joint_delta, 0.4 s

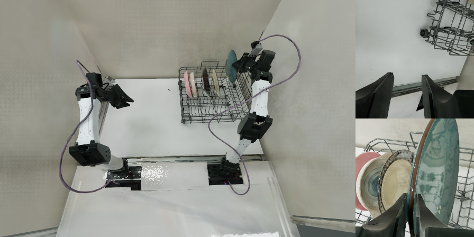R joints -19 108 117 -25 -39 2, 530 -369 375, 91 36 -22, 31 -92 -22, 7. L joints 8 84 96 -69 32 -30, 318 245 298, 53 -46 -71, 27 -70 66, 32. Camera -182 2 952, 51 -3 -86, -3 -100 2

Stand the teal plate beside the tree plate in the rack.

R485558533536452581493 L500500500500500500499
